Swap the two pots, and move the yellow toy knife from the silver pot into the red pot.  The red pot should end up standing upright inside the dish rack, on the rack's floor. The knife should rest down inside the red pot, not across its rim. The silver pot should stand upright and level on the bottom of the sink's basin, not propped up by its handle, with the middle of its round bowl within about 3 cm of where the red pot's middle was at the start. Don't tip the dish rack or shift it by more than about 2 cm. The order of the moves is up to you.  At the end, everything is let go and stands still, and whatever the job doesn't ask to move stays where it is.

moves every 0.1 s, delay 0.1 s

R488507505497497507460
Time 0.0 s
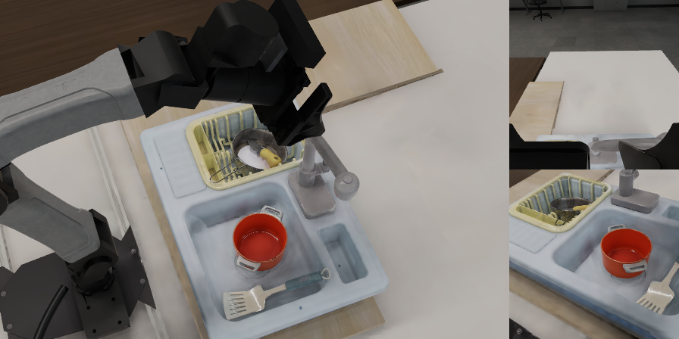C559 R519690383579553529533501406073

R476514509494494514460
R470520511492491518473
R471525513492490518494
R473530513491489519509
R473532514490488519500
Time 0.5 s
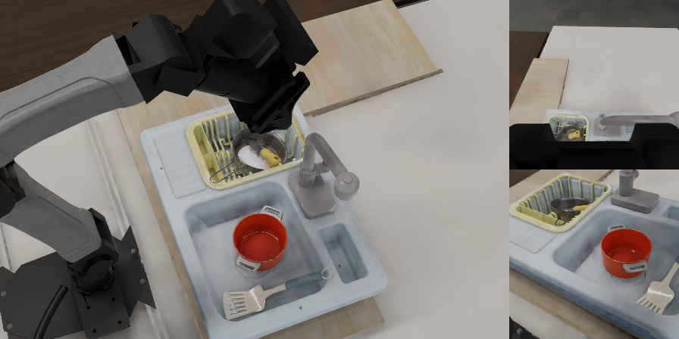C559 R506697385562573528541501409032

R475534514490487519500
R476536513489486519500
R477539512489486518500
R478541511489485518500
R484531507492489513500
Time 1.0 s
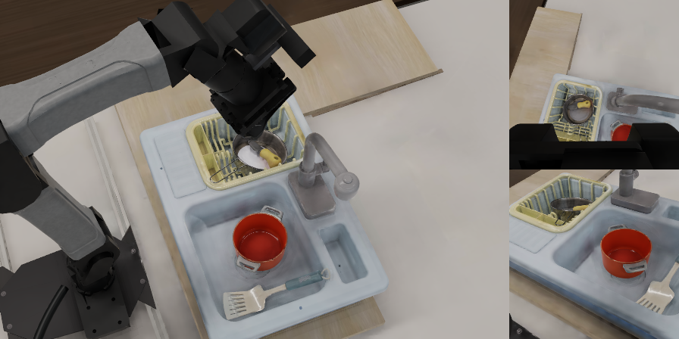C559 R497710390537589525555500417032

R484535505491490514500
R484538504490490514500
R483542504489490515500
R485535501491492513500
R486530500492493511500
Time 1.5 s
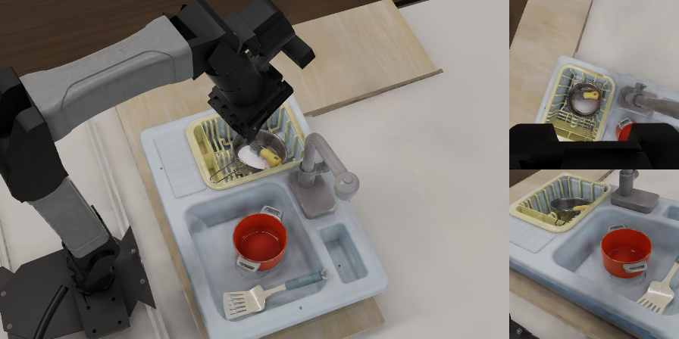C559 R494718392526594520562500422032

R487528500492494510500
R487529500492494510500
R487529498492494510500
R488526497492495510500
R489524497492495509500
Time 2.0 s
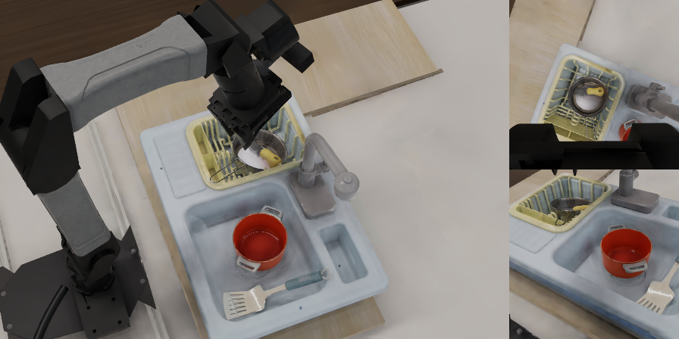C559 R493723393520596517567500425032

R489524498493495509500
R489523498493495508500
R490520497494496507500
R490518496494497507500
R490516495495498506500
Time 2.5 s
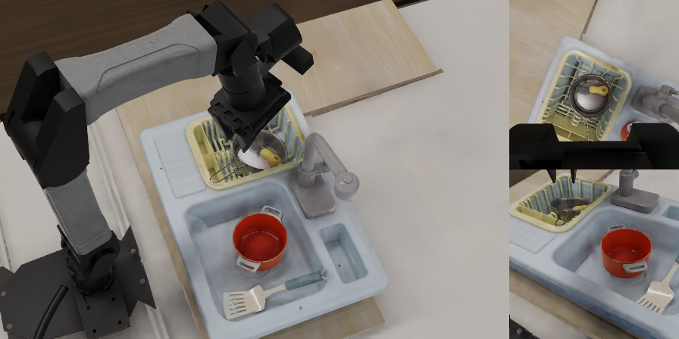C559 R492726394516598515569500428032

R490515495495498506500
R490515495495498506500
R491515495495498506500
R492513496496499505500
R495507497498499503500
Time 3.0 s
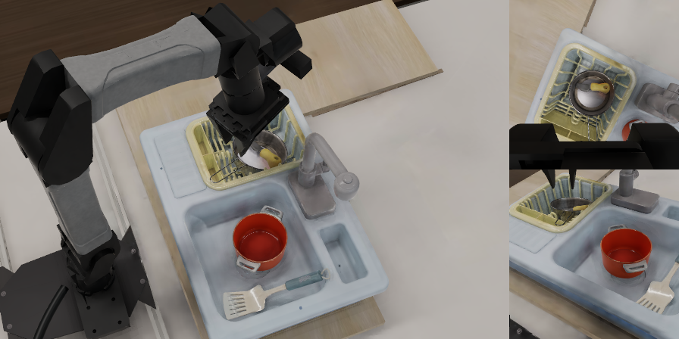C559 R490729393511599511570501429032

R498502499
hold
hold
R500512500
R500521501
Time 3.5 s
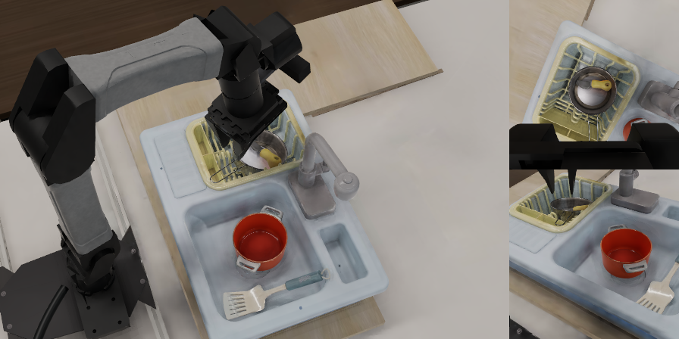C559 R490730392510599511570501429032

R500520500
R501517501500499500500
R502515502
R502516502
R501512501
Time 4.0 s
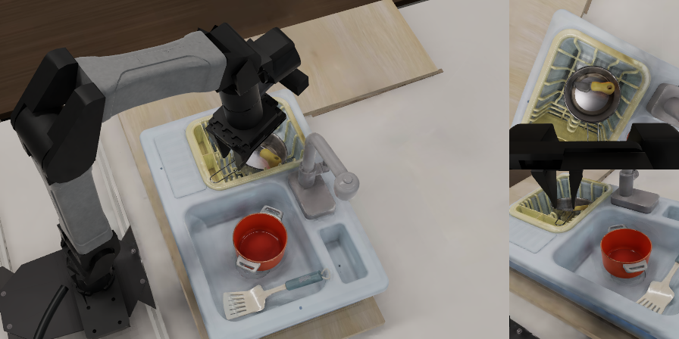C559 R490738392510599511571501429032

R501510502
R502509502
R502509502
R501512501
R501513501
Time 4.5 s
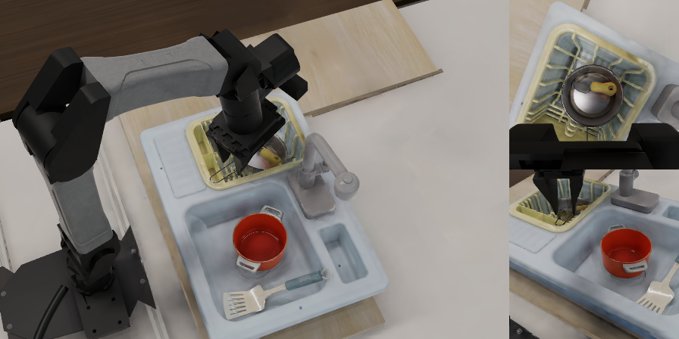C559 R490740392510599511571500430032

R502512502
R503512503
R503512503
R503512503
R503512503
R503512503
R503512503
R503512503
R503512503
R503512503
R503512503
R503512503
R503512503
R503512503
R503512503
R504503506499500501495
R506494509499500501495
R507497511
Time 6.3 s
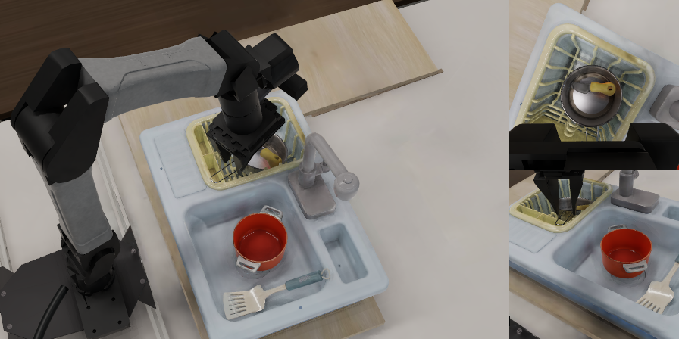C559 R491740392510599509571499430024

R506499515
R504502511504500499500
R502504509504501499500
R500507507504501500500
R499507507504501500500
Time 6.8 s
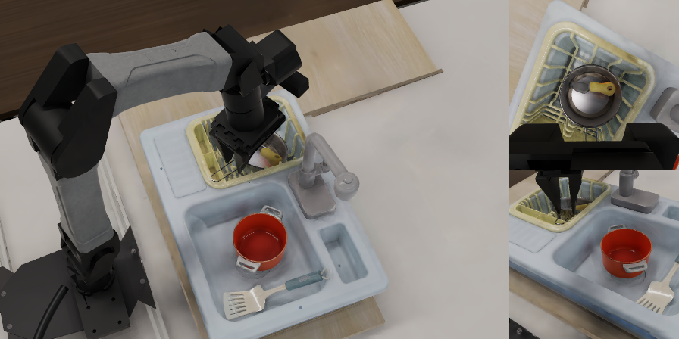C559 R491740392510599507572498430026

R499510507504501500500
R499513507503501501500
R499513507503501501500
R501513507503501502500
R503513507502501502500
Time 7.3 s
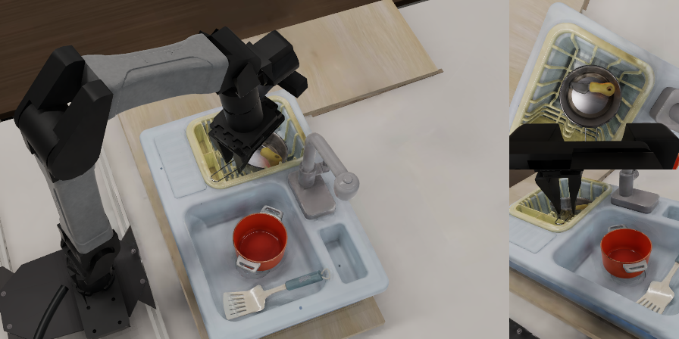C559 R491740392511599508572498430026

R503513507502501502500
R503513507502501502500
R503513507502501502500
R503513507502501502500
R503513507502501502500
R503513507502501502500
R503513507502501502500
R503513507502501502500
R503513507502501502500
R503513507502501502500
R503513507502501502500
R503513507502501502500
R503513507502501502500
R504501505503501502500
R506490503503501503500
R506488505503501502500
R506486508504501501500
R508487509505502498500
R508490509505502498500
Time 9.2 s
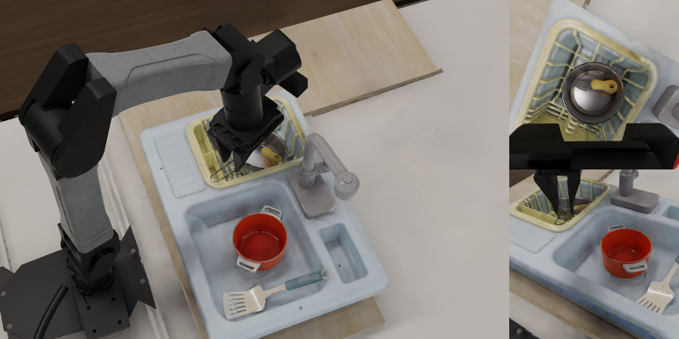C559 R490739393508599508572500431026

R507492508504502498500
R507492508504501498500
R507492507504502498500
R507492507504502498500
R507492507504502498500
R506493506503502498500
R504496504502502499500
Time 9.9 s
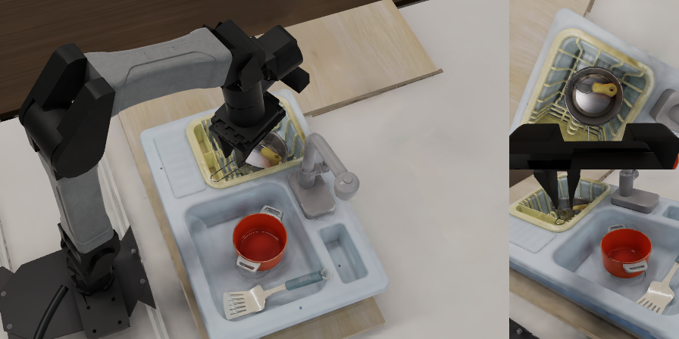C559 R491737394509599510572501431026

R502498502
hold
hold
hold
hold
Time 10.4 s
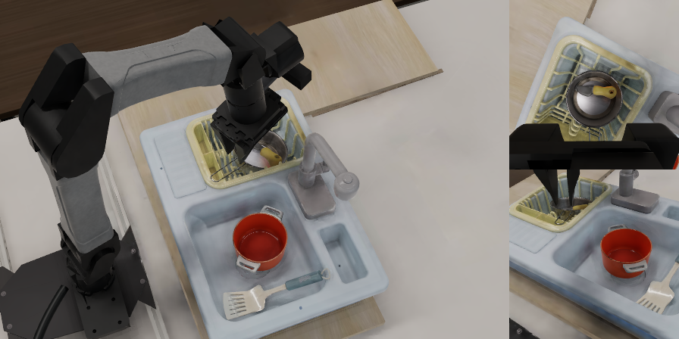C559 R491737395509599511571501430026

R500506498
R499511498
R498515497
R494516494
R491517492498500503500
R492517493498499502500
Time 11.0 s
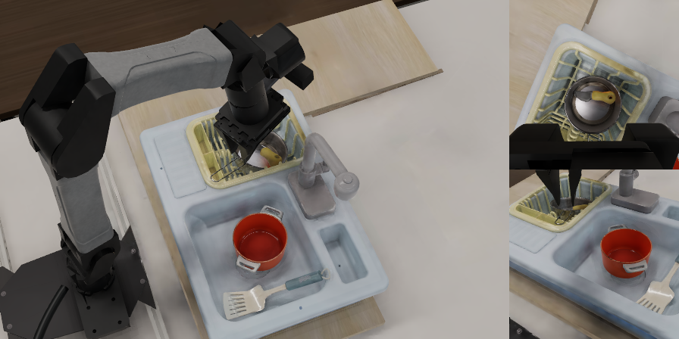C559 R493739396512598513571501430026

R492517492498499503500
R492516493497499503500
R494513494498499502500
R495512496498499502500
R494510495497499503500
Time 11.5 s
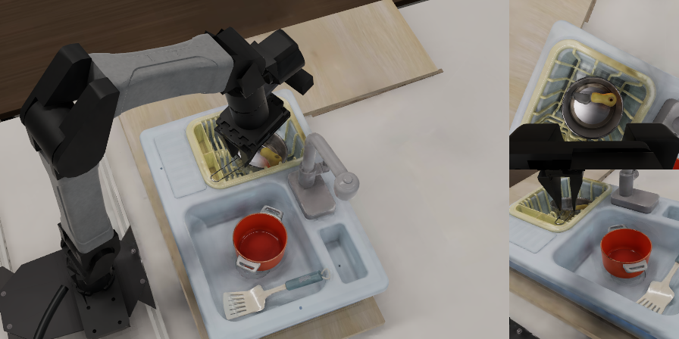C559 R493741396512598514571501430026

R493510494497499503500
R494508495498499502500
R494507495
R494507495
R494506495
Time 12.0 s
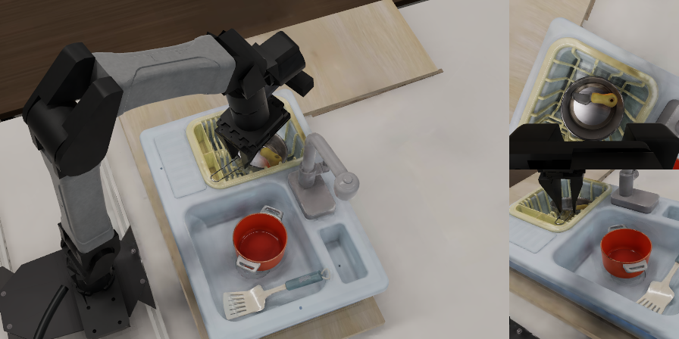C559 R493743396511599512571501430026

R496503496
R498501498
hold
hold
hold
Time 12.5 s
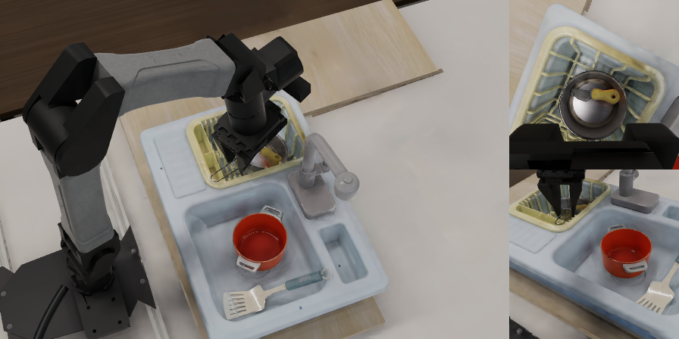C559 R491744395509599511571501430026

hold
hold
R501498500
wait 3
R501498500500500500474
R501498500500500500474
R501499500500500500484
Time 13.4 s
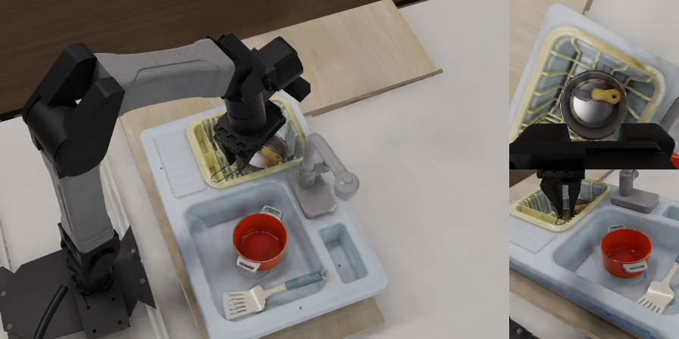C559 R491744395509599511572501430017

R501499500500501500484
R501499500500501500484
R504482502504501496490
R507465503507501493490
R505444510512501488490
R503430518517500484490
R494444530516500485490
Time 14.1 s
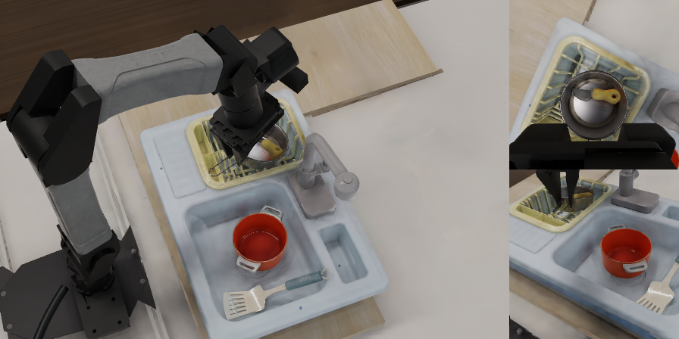C559 R492732394519596518571500430017

R485464538513500490490
R478483542509501495490
R479498540505504497490
R480505538504505498490
R479512536502506499490
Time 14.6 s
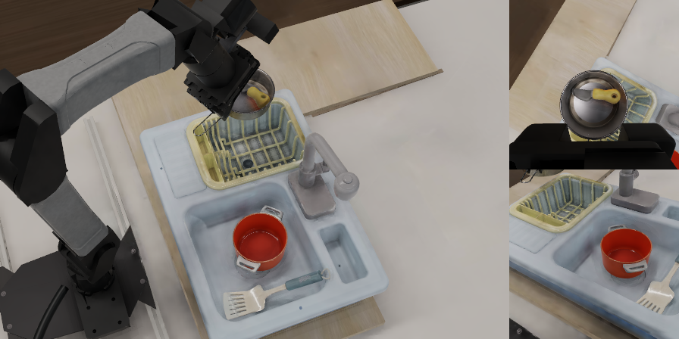C559 R484723410528590532575501434017

R485514522499506500490
R486520522497506502490
R486524526497506502490
R483527534497505502490
R485522526497505501490
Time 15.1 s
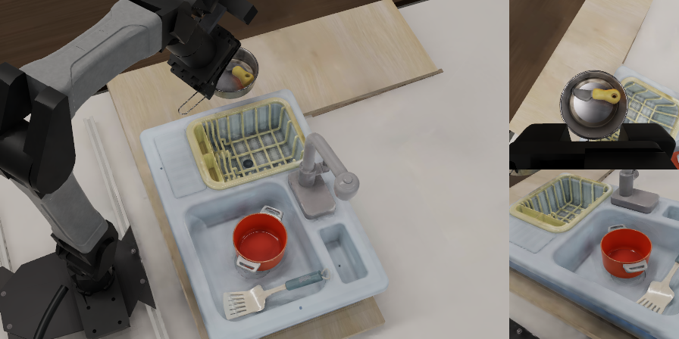C559 R478727422528590533574501433017

R487523525498505501490
R488524529499505500490
R484529533499504500490
R486525524498504501490
R489529518498505500490
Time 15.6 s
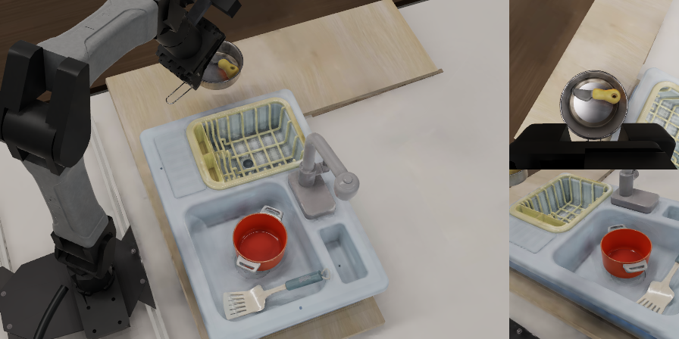C559 R471735433528591532574501432017

R491535516499505499490
R489544514498504500490
R488549504495503501490
R491545500494503501490
R494537499495503501490
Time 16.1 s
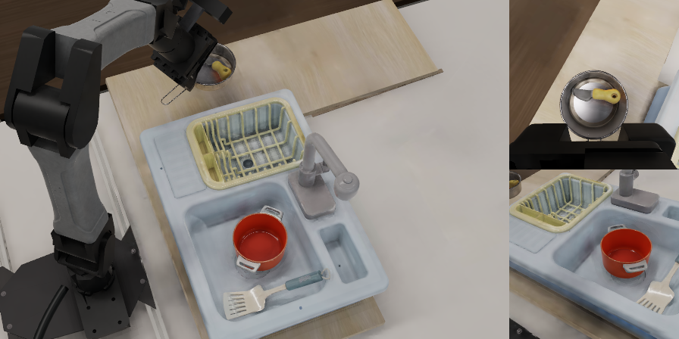C559 R469748439529590533572502431017

R496529499497503500490
R496526498497502500490
R496524497496502500490
R496524497496502501490
R495523496496501501490
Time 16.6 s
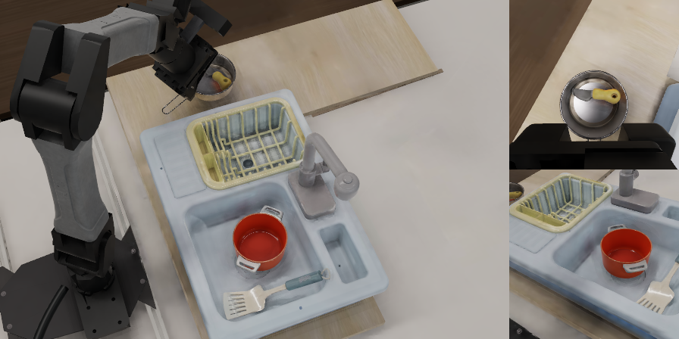C559 R469753439530590533571502430017

R495523496497501501490
R496520497497501501490
R498517498496501501490
R500515500496501501490
R500513501497501501490
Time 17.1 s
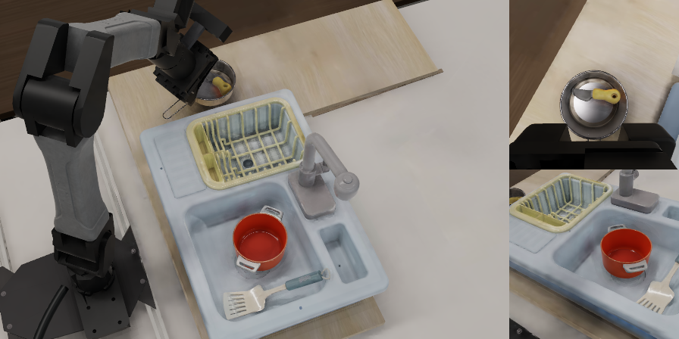C559 R469756439529590532571501430017

R500510502
R499507503
R499507503
R499507503
R499507503
R500505503
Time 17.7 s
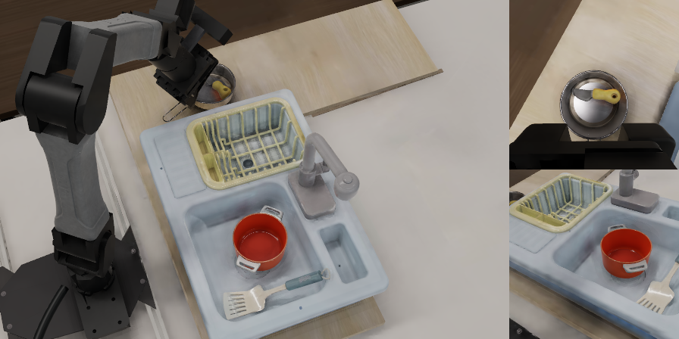C559 R469758438529591530571500430017

R501501504
R500500503
R500500503
hold
hold
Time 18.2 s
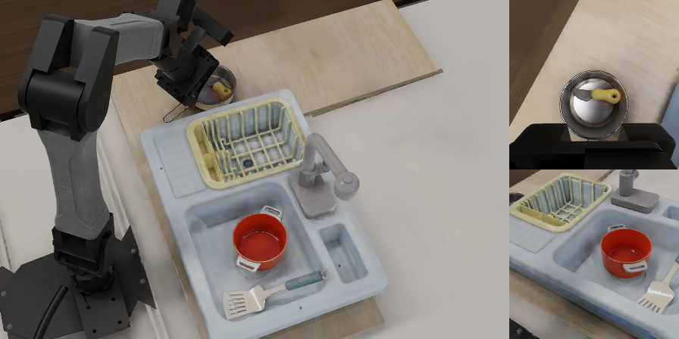C559 R469759439529591530571500429017

hold
hold
R499500500500500500516
R499500500500500500516
R499500500500500500515
hold
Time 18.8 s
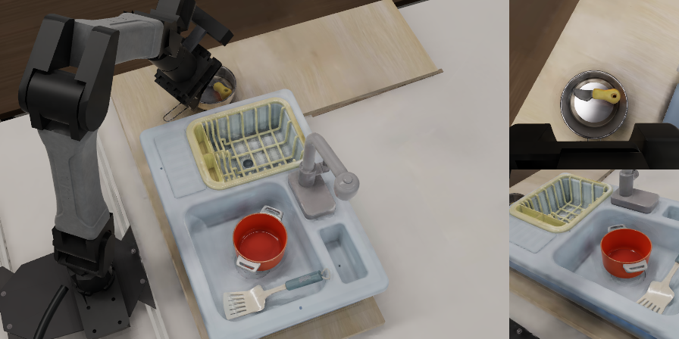C559 R469759439529591530571500429033

hold
hold
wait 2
R503484503500498499500
R506468506500496499500
R510464508500488498500
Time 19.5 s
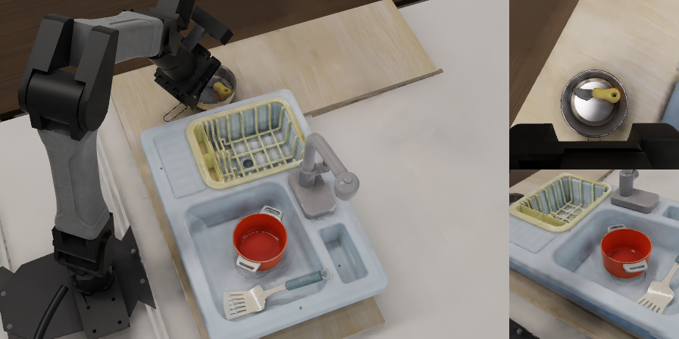C559 R469754440529592528571499430032

R513467508501480498500
R511476503499474498500
R512482500498471498500
R512486501499470498500
R511489502499469498500
